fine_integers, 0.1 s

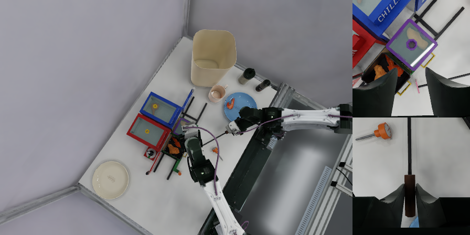R 203 -144 67, 33 64 -69, 87 -49 -4, 18. L 383 21 159, 53 -49 -69, -67 -74 1, 50. Camera 405 95 986, 10 -15 -98, -84 -54 0
20305,-14445,6672,-22135,-12778,-9112,1783,38344,2065,15855,24664,-9535,10592,4999

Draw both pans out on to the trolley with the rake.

23525,-12831,8382,-18685,-15031,-9268,0,39378,491,15019,25911,-9342,9424,4964
